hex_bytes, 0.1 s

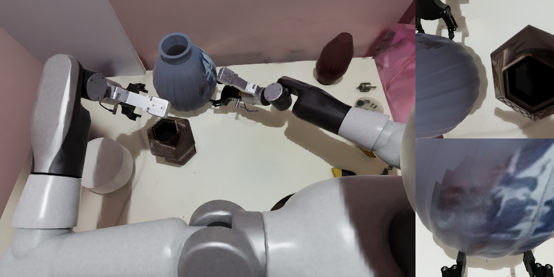R -54 759 517, -77 45 46, 39 -23 89, 69. L -276 603 389, 10 93 36, -32 38 -87, 69. Camera 844, -11 91 40, 99 11 0

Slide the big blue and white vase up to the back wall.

800800800800800800000800800800800800800000
